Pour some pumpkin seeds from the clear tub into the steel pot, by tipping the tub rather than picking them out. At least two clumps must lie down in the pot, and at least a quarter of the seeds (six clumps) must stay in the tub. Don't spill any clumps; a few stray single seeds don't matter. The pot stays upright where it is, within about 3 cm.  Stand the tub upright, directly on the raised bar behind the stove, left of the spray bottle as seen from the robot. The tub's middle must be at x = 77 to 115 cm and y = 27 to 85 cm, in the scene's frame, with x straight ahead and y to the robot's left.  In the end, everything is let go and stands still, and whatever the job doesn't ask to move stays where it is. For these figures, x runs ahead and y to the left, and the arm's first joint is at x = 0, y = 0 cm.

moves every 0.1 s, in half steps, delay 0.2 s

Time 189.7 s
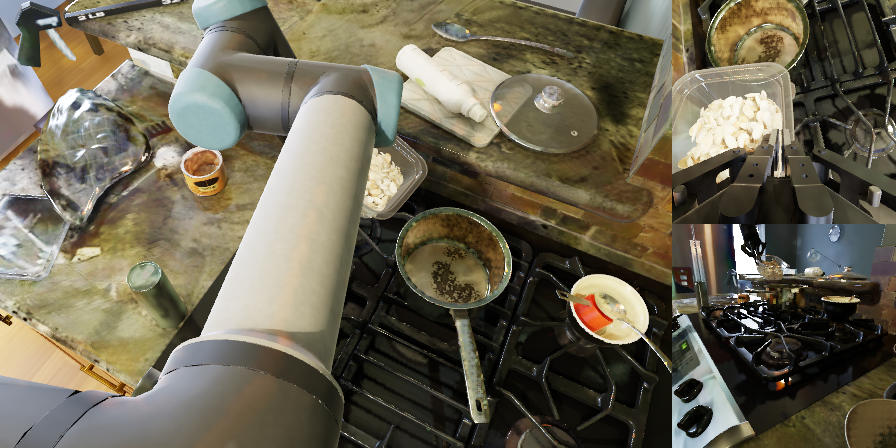C557 R500645360542590487438518423003

hold
R503492495505500507497
R508486490510498512497
R522478474517494524497
R530474464520492529497
R541480452523490536497
R544490448523490536497
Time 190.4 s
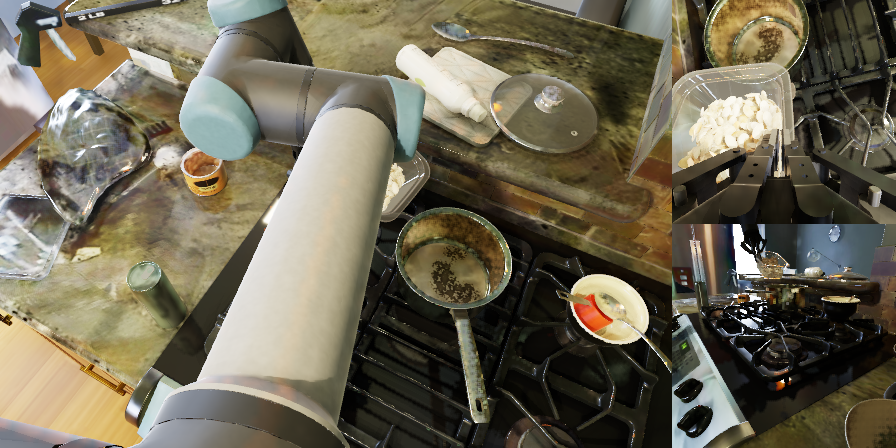C557 R503642356530595497438517423003

R546504448523490536497
R545510452521492535497
R536514465520494533497
R528512473518496530497
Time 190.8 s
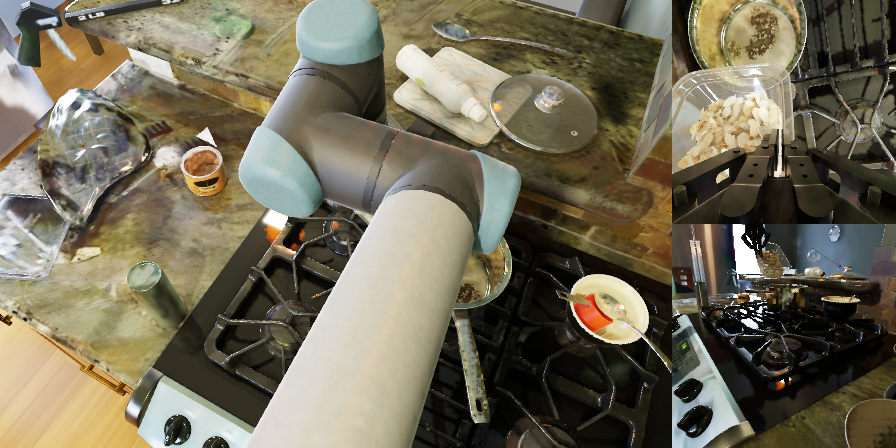C557 R511641347507599512439514422003

R517510485515498526497
R514506491513498525497
R511504494511500523497
R512504492513500523497
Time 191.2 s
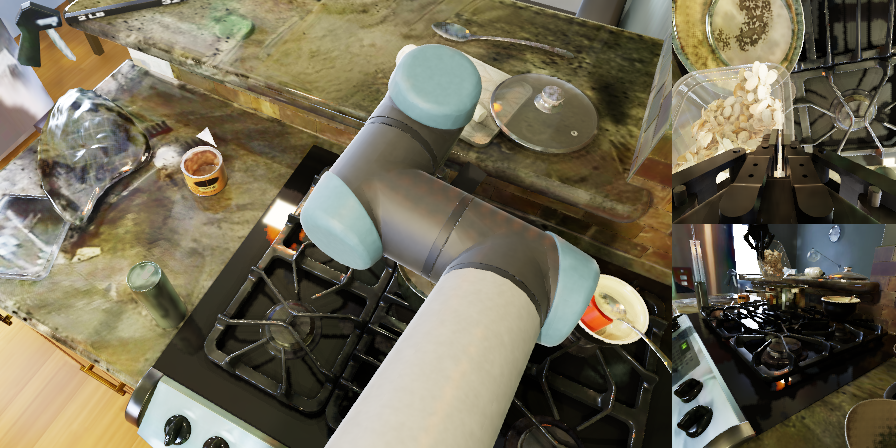C557 R515643343489597522439511422003

R512506492513500523497
R512506492513500523497
R512506492511500523497
R510506490511500523497
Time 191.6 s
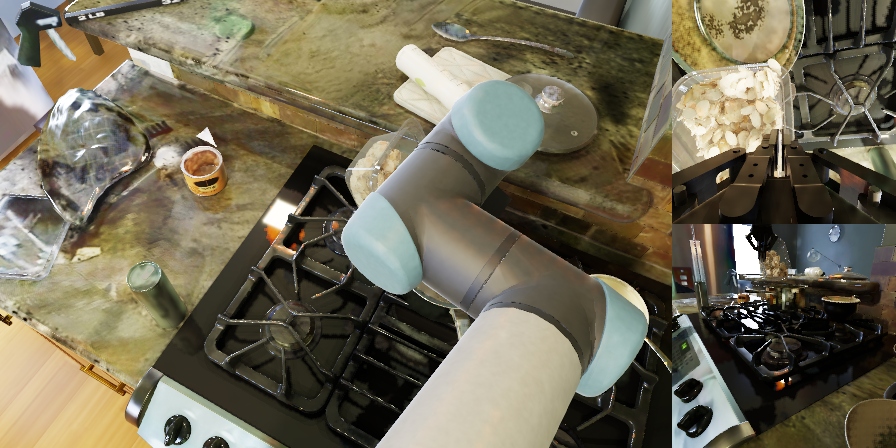C557 R517643342475592530437509423003

R510506492510500521497
R510506494510500519497
R505506497506500511497
R502506498501500506497
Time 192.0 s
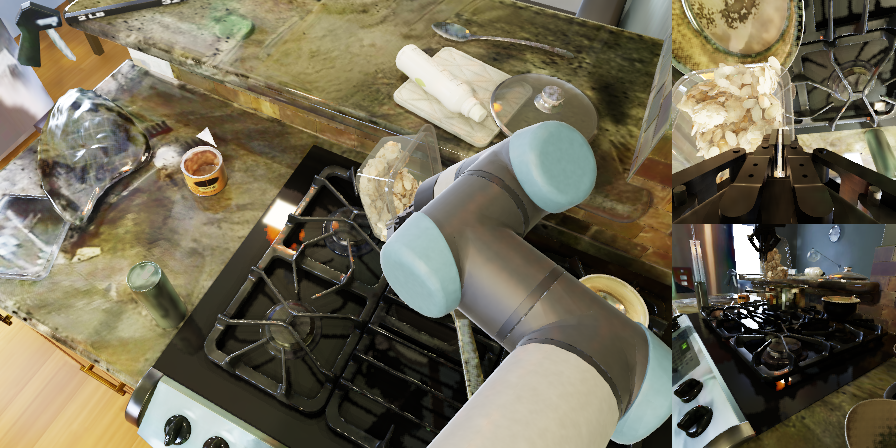C557 R519643341464586537436506423003

R498506500
R498506500
R498506500
R498506500
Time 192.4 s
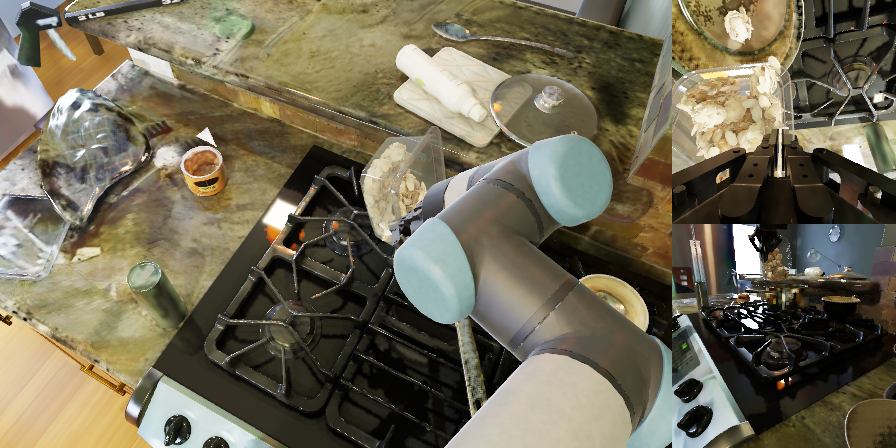C557 R520643341462585538436505423003

R498504502
hold
hold
hold
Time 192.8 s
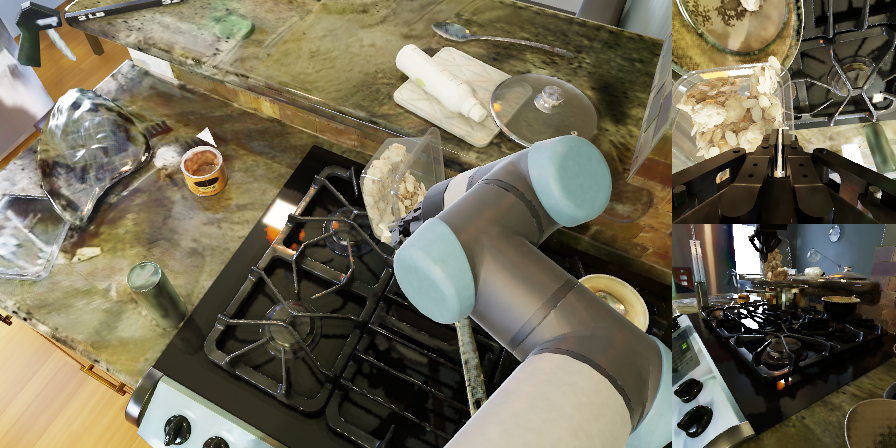C557 R520644341462585537436505423003

hold
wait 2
R502500498503500503497
R505500497505500507497
R507502495506500510497
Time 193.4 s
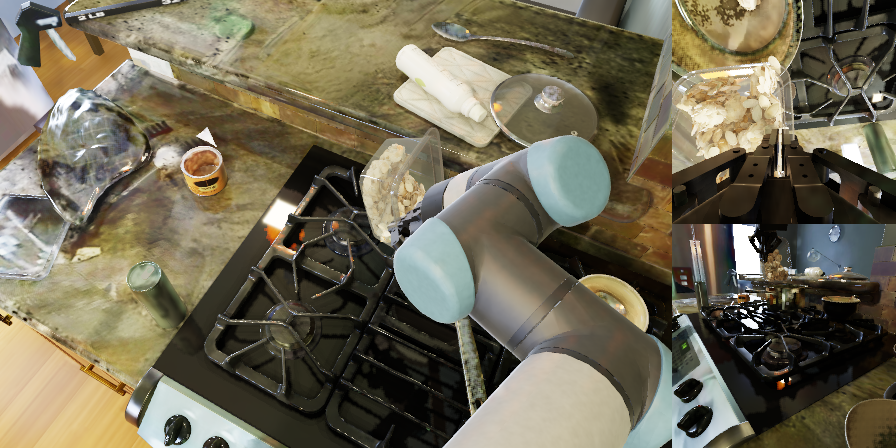C557 R520644341461584537436505423003

R507502495506500510497
R507502497503500505497
R504500499
hold
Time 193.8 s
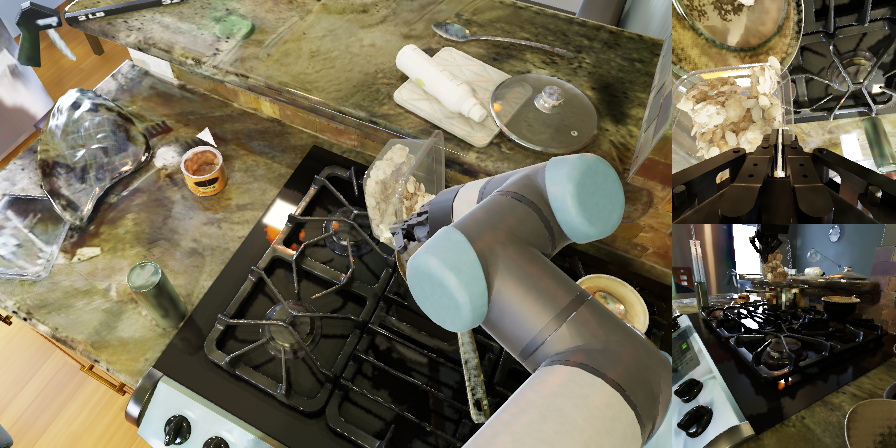C557 R520645340457581540436504423003

hold
hold
hold
hold
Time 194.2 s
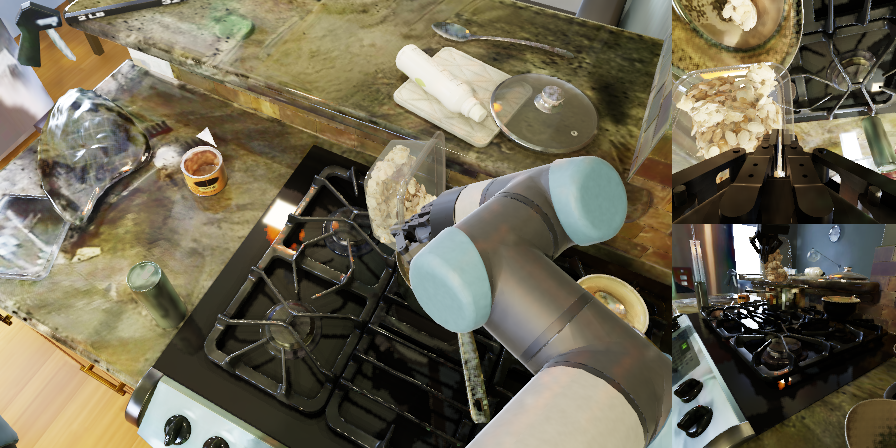C557 R521645340457581540436504423003

hold
hold
hold
hold
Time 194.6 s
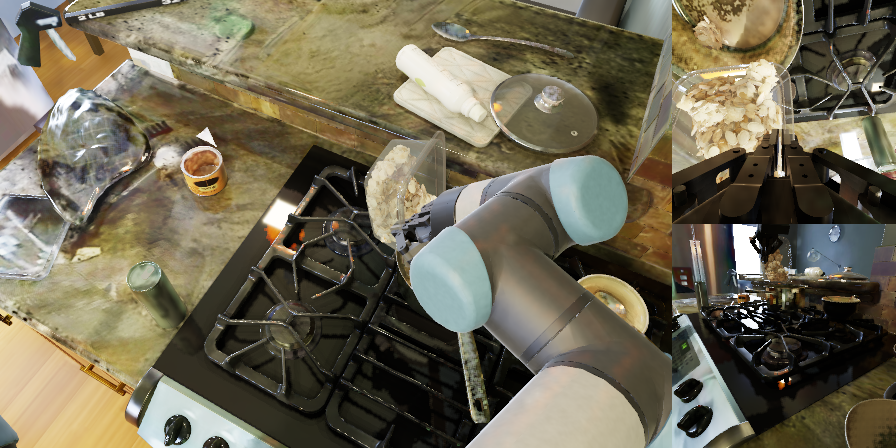C557 R521645340457581540436504423003

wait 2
R496498501497500493497
R491496504493500486497
R484494509487500475497
R479492512482500468497
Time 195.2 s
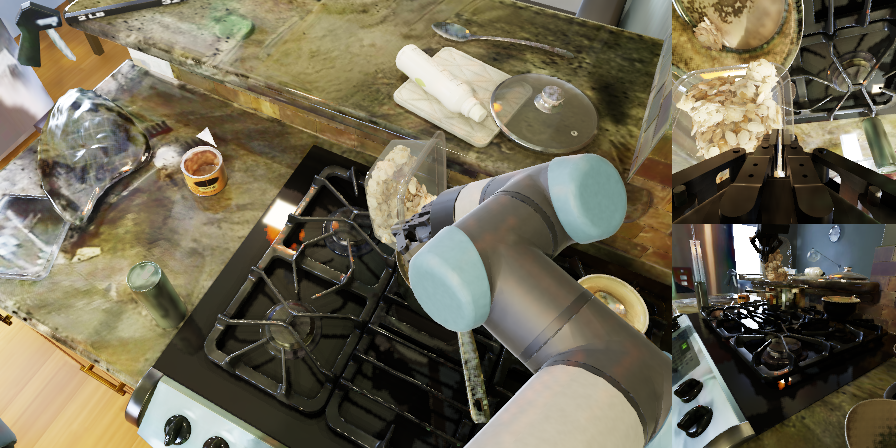C557 R520645340460583538436505423003

R475492513479500463497
R475490513480500461497
R477488513480498461497
R477488513480498461497
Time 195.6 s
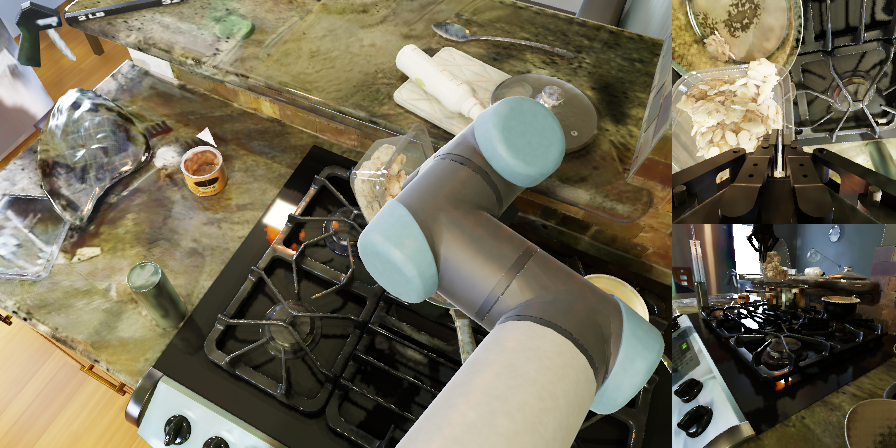C557 R517644342479594527437508423003

R468484524479500463497
R458480534480500461497
R443478557480498461497
R434480570478496460497
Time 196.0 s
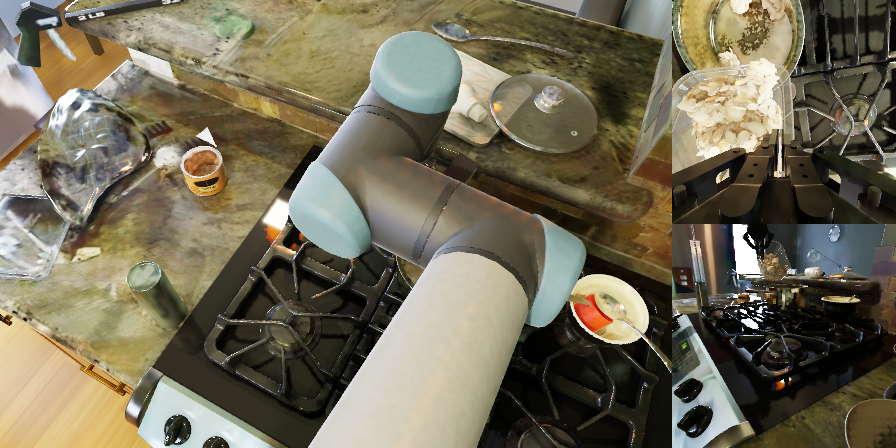C557 R512641346503599514440513421003

R426482588479494463497
R424484596481490463497
R428490605483484466497
R434492609483482466497
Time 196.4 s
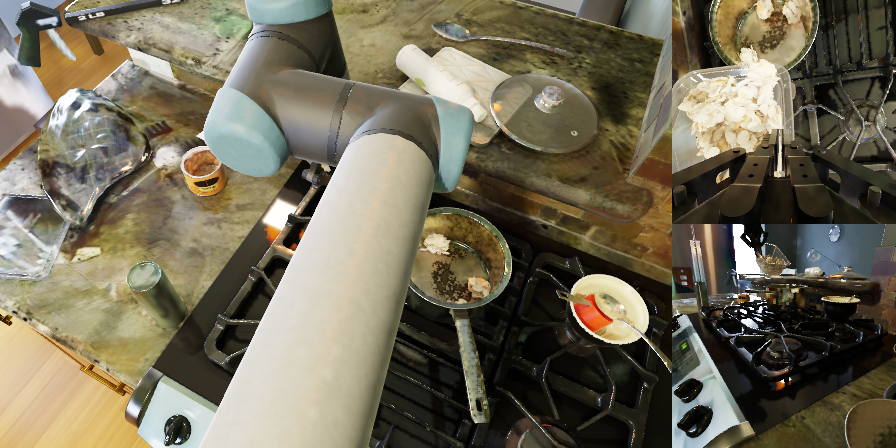C557 R500637361527596502447517417003

R443496615486478468497
R448496620488476469497
R459500622490470469497
R467502624490468469497
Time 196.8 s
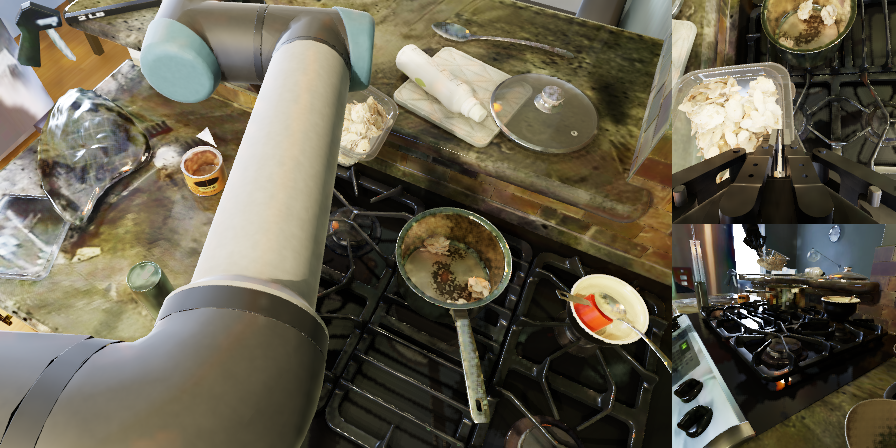C557 R490635381547588498462519410003

R481506627492466472497
R491506629493466474497
R505512628496464479497
R514514628498462481497
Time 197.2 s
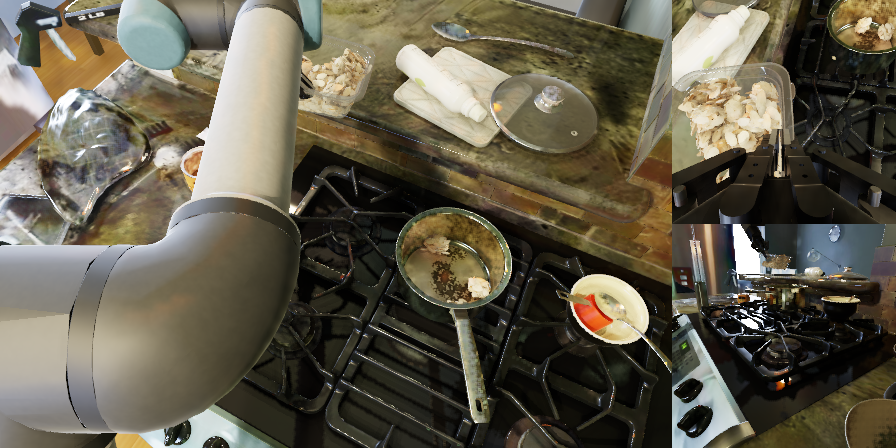C557 R486635405562578505484519403003

R521526619500468490497
R526536610501476494497
R521550572500488500497
R512554541
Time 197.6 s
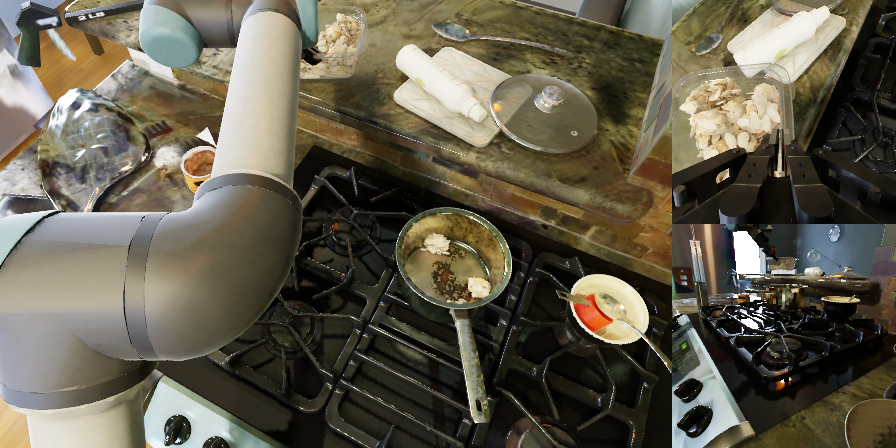C557 R490639427566573518506519402003

R503546513
R501536506
R500520502
R500512502
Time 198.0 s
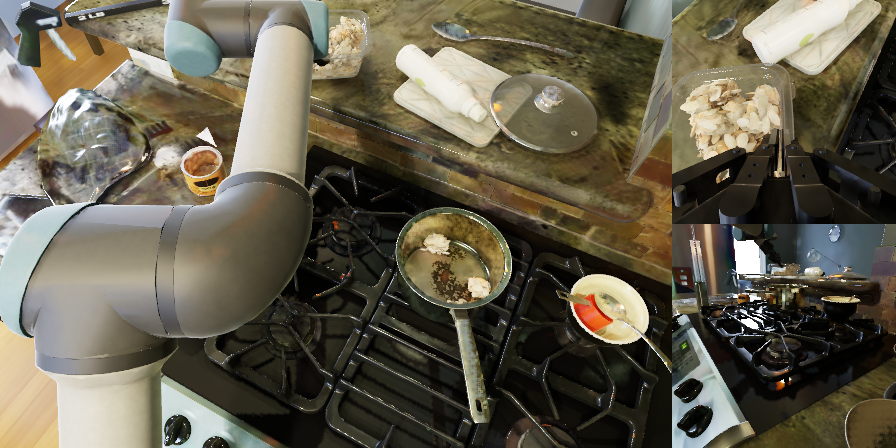C557 R491647432565573520508519402003

R500508500
R500506500
R500506500
hold
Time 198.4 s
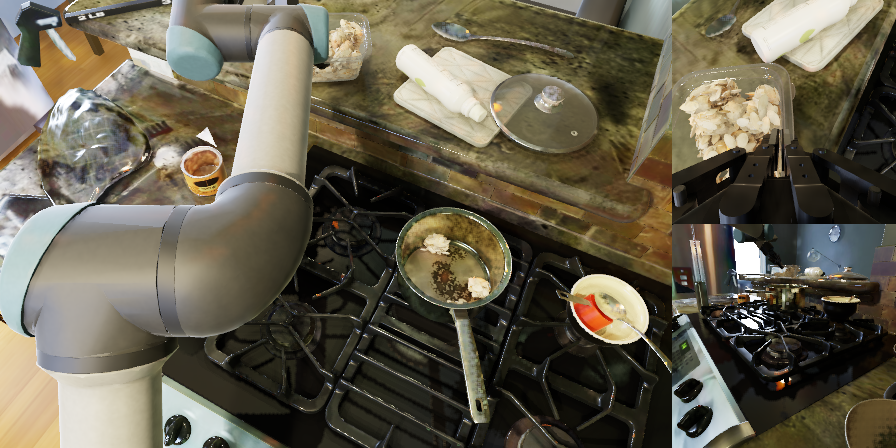C557 R491648432565573519508519402003

hold
R500504500500500500531
R500504500500500500531
R500504500500500500531
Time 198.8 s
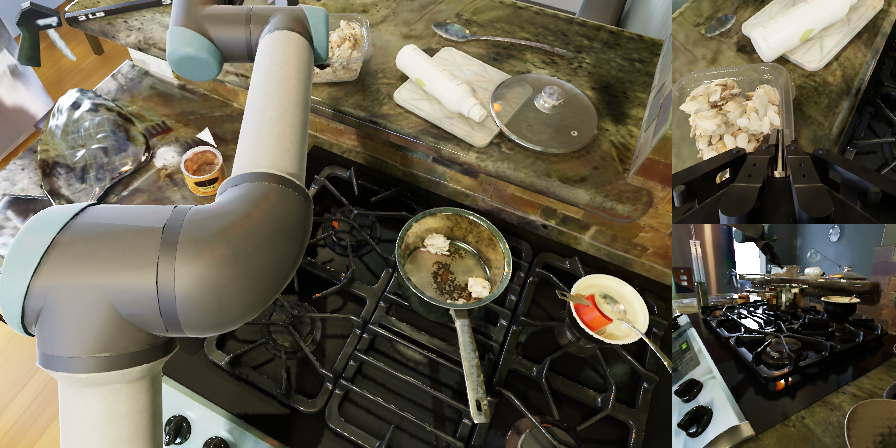C557 R491648432565573520508519402003

R500502498500500500518
R500502498500500500506
R500500500
R493484496
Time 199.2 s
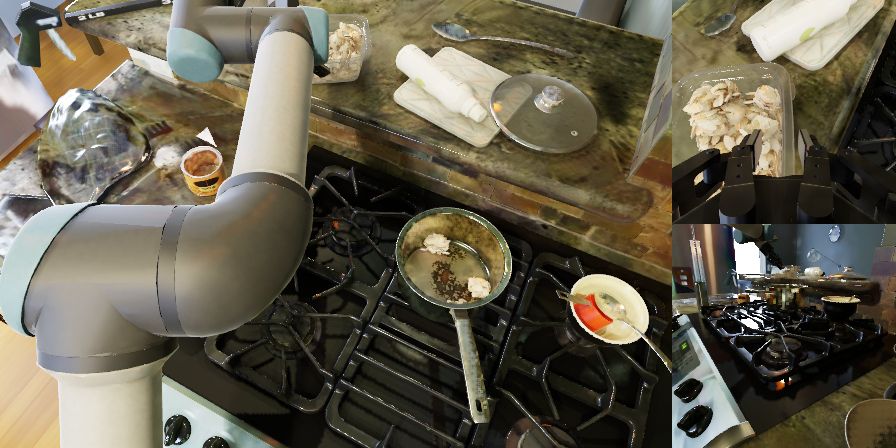C557 R491649432565573520508519402034

R487472495
R474450488
R464432486
R457422483
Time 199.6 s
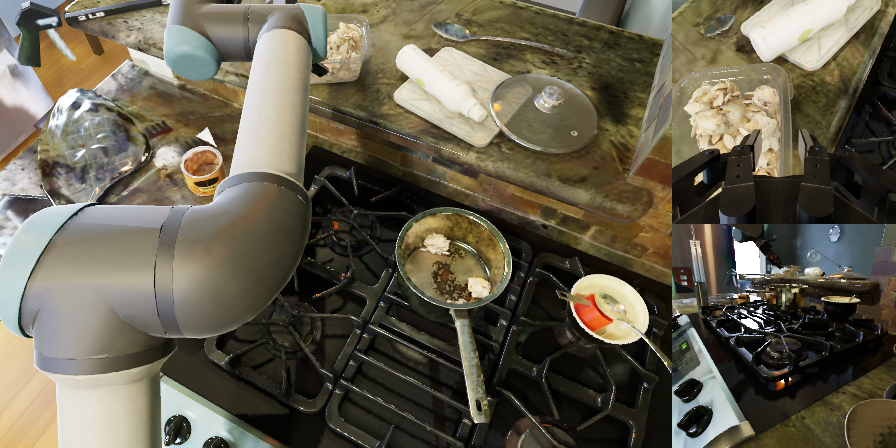C557 R490646432565573519508518402034

R456422484
R464434486
R472446490
R485466495
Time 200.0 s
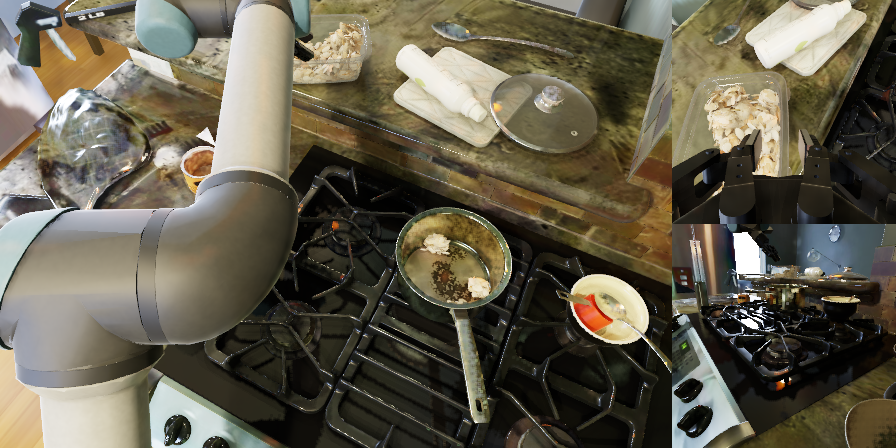C557 R483635429565573519508518402034

R490476498
R494484499
R494486499
R496486499
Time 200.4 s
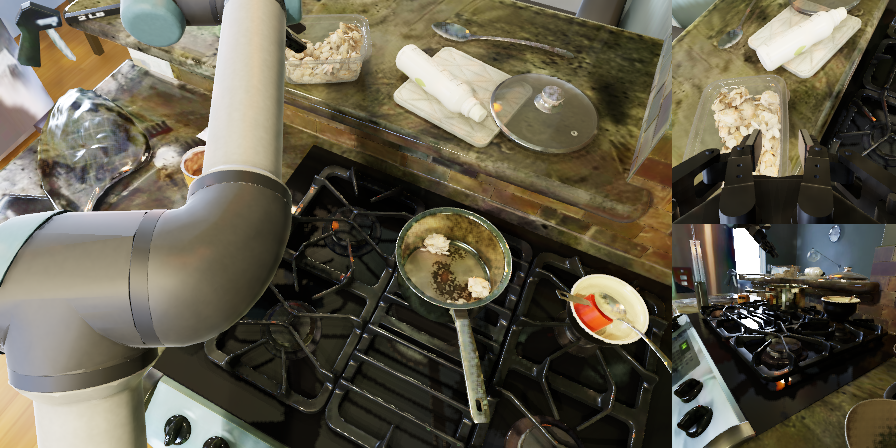C557 R482632428565573519508518402034

R496486499
R496490499
R496494499
R498496500
hold
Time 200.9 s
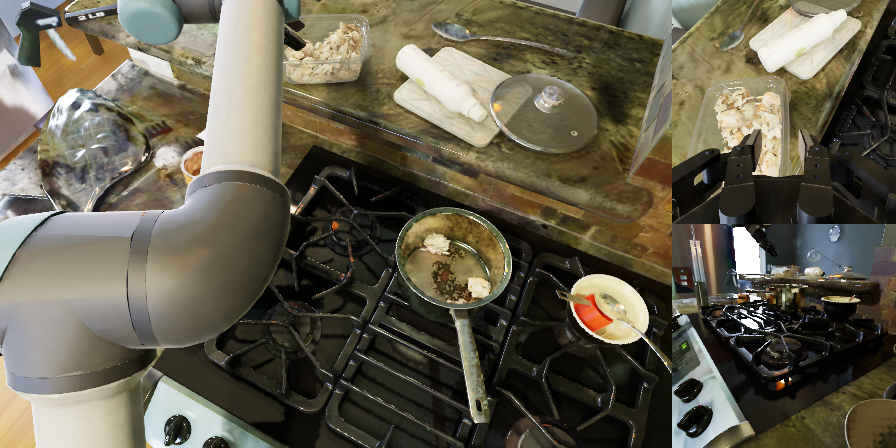C557 R481631428565573520508519402034

hold
hold
hold
hold
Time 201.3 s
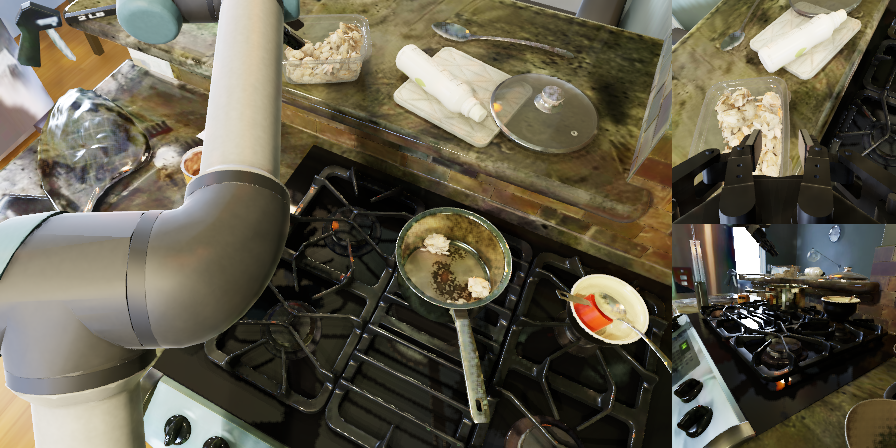C557 R481630428565573520508519402034

hold
hold
hold
hold
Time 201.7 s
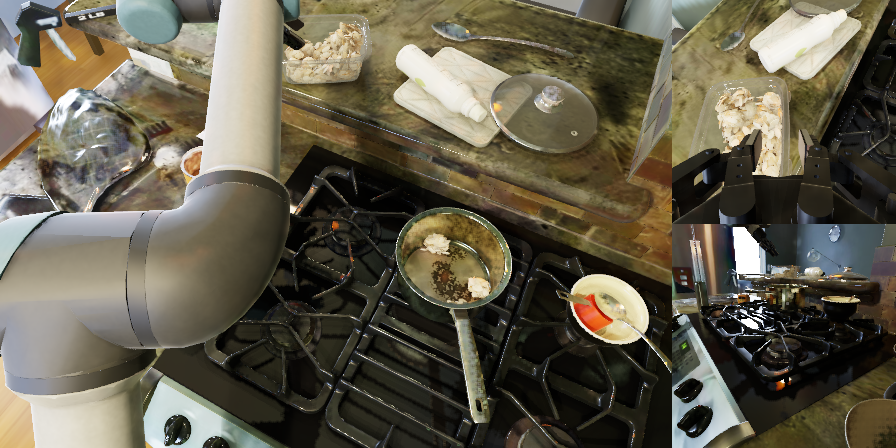C557 R481630428565573520508519402034

hold
hold
hold
hold
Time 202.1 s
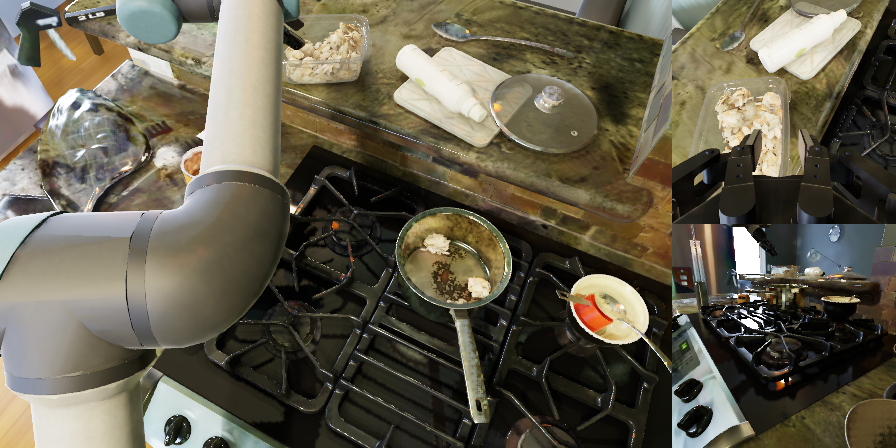C557 R481630428565573520508519402034

done
